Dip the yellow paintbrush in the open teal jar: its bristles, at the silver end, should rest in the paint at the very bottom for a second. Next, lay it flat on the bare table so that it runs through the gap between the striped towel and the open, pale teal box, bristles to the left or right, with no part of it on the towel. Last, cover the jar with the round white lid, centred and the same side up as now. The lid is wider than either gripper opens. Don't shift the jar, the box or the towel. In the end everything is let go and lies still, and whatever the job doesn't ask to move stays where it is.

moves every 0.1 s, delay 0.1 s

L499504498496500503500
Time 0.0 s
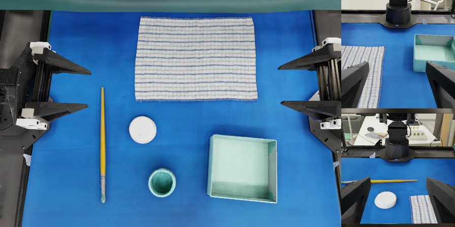C577 R548593290400498502502499600058 L460597289599511499500497400059

L499509496491500507500
L498515493484500512500
L497516491481500515500
L497516490479498517500
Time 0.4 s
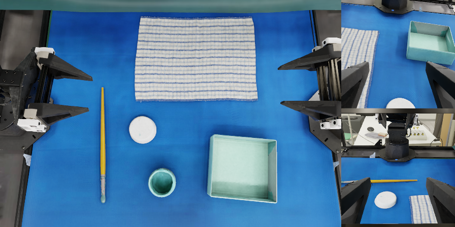C577 R548593290400498502502499600058 L459603288597524497502481402059

L497517490479497517500
L498518489480495518495
L498518489481495518495
L498517489484494519495
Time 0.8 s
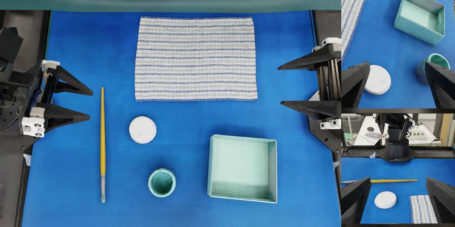C577 R548593290400498502502499600058 L457611284589544493515456412055

L498517490484493519500
L498517489485492519500
L497518490486490519500
L497518489487489519500
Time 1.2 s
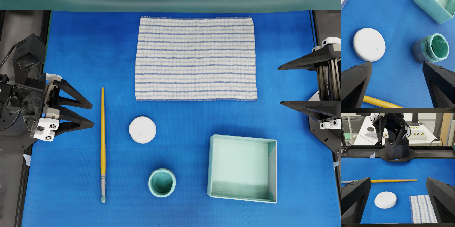C577 R548593290400498502502499600058 L456619281576564491538445426053

L498518489489489519500
L498520490491488519495
L498519490492487519495
L497520490494485519500
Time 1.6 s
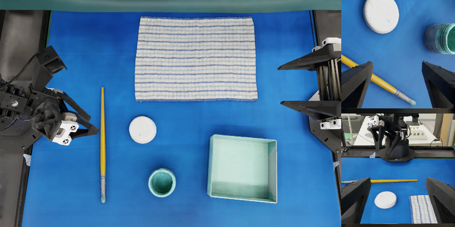C577 R548593290400498502502499600058 L454626277561578492560447440050

L497520489495484519500
L497520489496484519500
L498520489497484518500
L497520490499482517495
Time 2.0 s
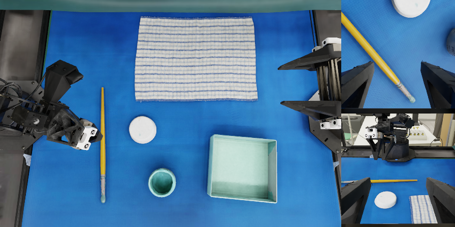C577 R548593290400498502502499600058 L452635274541591497583461460048

L497520489500482517495
L497521489503482517500
L497521490504481516500
L497521490506481515500
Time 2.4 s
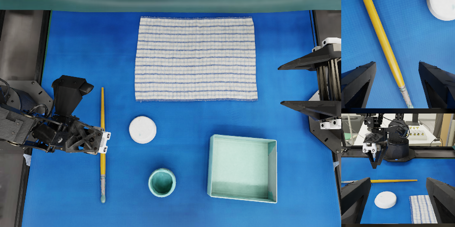C577 R548593290400498502502499600058 L451644270520598504597481482044

L497520490507481514500
L497517492508484511500
L498513493507488508500
L500506496504494504500
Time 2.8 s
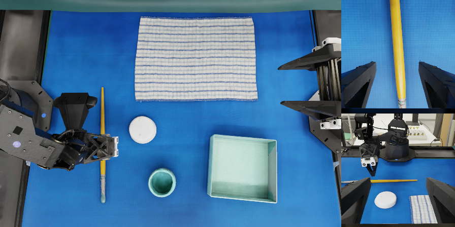C577 R548593290400499502502499600058 L449652267500599516600499506044

L501500498502498501500
L501497500
L501496500
L501496500
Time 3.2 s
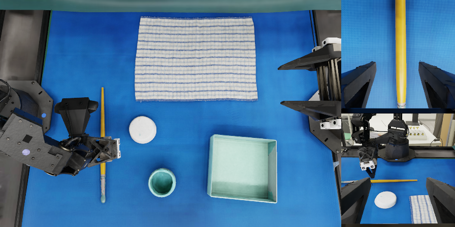C577 R548593290400498502502499600058 L449653266498599517600501508044

L501496500
L501497499
L501497499
L501498500
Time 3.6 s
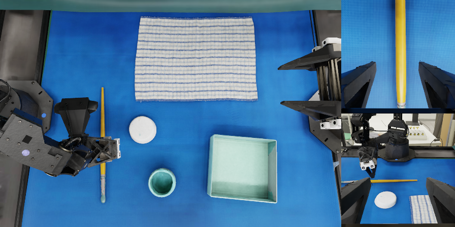C577 R548593290400498502502499600058 L449653266498598518600501508044

hold
L501498500
hold
hold
hold
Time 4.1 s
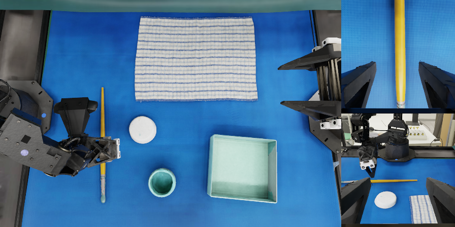C577 R548593290400499502502499600058 L449652266498598517600501508044

hold
L500500499
L501500498499500501500
L501500498
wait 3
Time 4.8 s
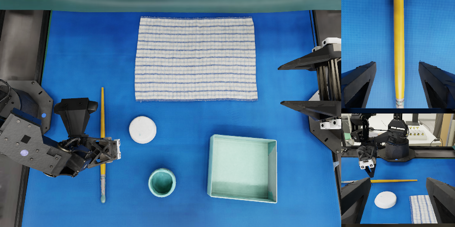C577 R548593290400499502502499600058 L450652266498599517600501508044

L501508501
L501514501
L501517502501499501500
L499514504
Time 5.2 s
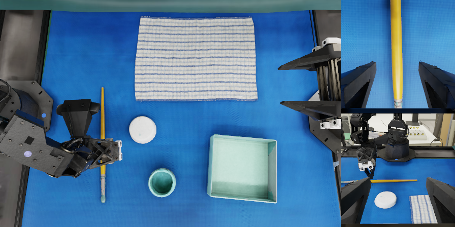C577 R548593290400499502502499600058 L451654265499599516600500507044

L496513505
L496512505
L496513506
L496513506
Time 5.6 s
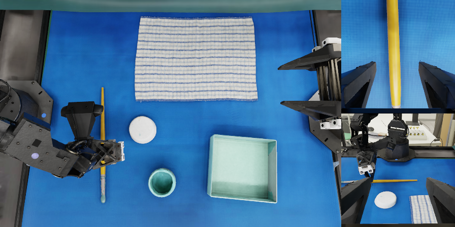C577 R548593290400499502502499600058 L451657265499599516600500507044

L496513506
L496512506
L496510506
L496507505501498501486
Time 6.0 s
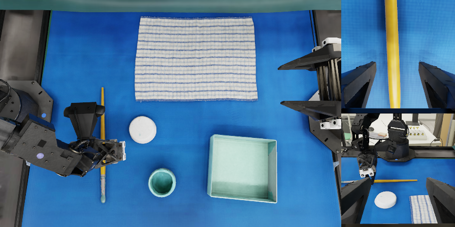C577 R548593290400499502502499600058 L451660265499599516600500507044

L495505505501498501486
L495505505501499501492
L495504505
L495504504
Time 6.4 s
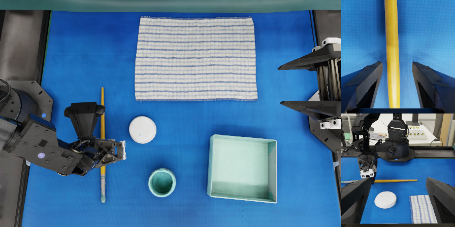C577 R548593290400499502502499600058 L451660266499599516600500507030

L497503503
L498502502501499501469
L499501502500499501469
L499501501500500501483
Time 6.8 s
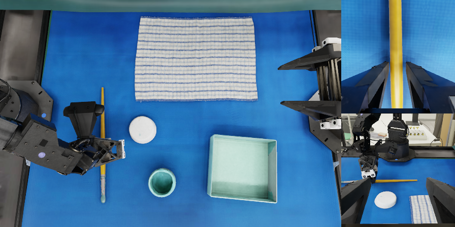C577 R548593290400499502502499600058 L450661266498598517600501508012

L499500501500500500489
L500500501500500500489
L500500500500500500489
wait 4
L501488500
L501476500500502499490
L510465494496510494490
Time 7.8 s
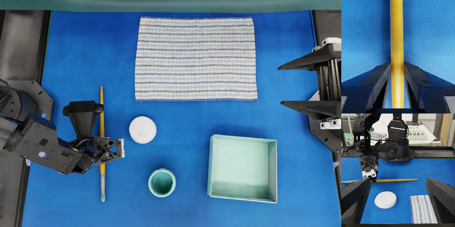C577 R548593290400499502502499600058 L449660267496598518600502509012

L520460489492517489490
L525464485491521485490
L528470485491521484490
L528473485492522483490
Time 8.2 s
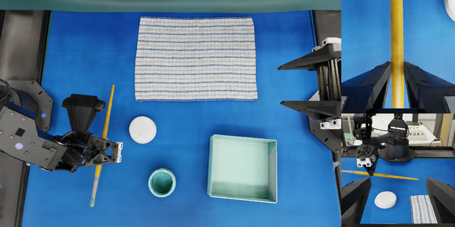C577 R548593290400499502502499600058 L454650265509599511599492488012

L527473485493522482490
L526474485495522481490
L524475486496522481490
L524476487497522481490
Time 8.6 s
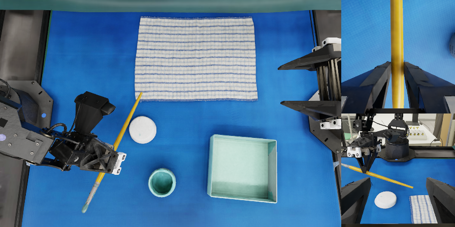C577 R548593290400499502502499600058 L463642260532595497586470460012

L524475487497521480490
L524475487497520479490
L524474486498520479490
L524474487500519478490
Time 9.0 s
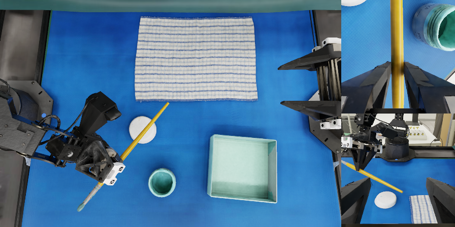C577 R548593290400498502502499600058 L469636257547587486568454442012

L524473487502519477490
L524473487503518476490
L523473487504517476490
L523472487505516475490
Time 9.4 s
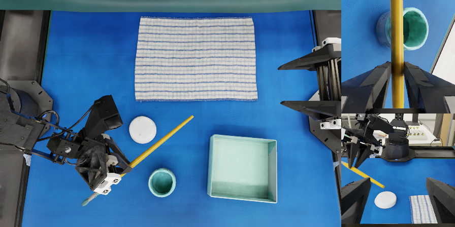C577 R548593290400498502502499600058 L477629253565572475535443426012

L523472487506515475490
L523473487507514475490
L522475487509514475490
L521476487510513474490
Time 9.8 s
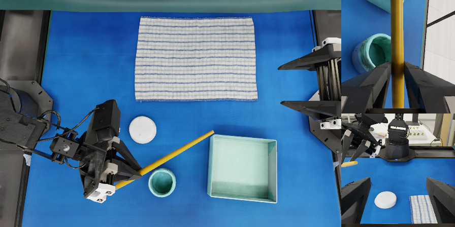C577 R548593290400498502502499600058 L483623251577557470509444417012

L521476486511512474490
L521475486512510473490
L521474486511509473490
L521474485511508474490
